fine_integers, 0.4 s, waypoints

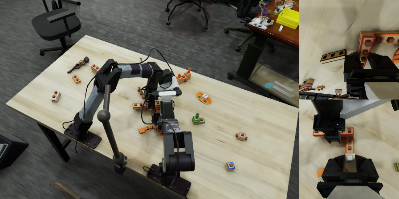R 279 -70 46, 57 40 -72, 57 -82 -1, 31. L 328 32 23, -9 8 -99, -82 -58 3, 31. Camera -382 -345 1064, 56 29 -78, 47 -88 0
27885,-6999,4584,-25903,-7999,-10481,3056,32784,3189,2261,-27544,14324,1859,3104

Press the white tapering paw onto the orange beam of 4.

28499,-6352,5040,-25504,-8066,-10766,0,33095,2924,1971,-27664,14356,1619,0
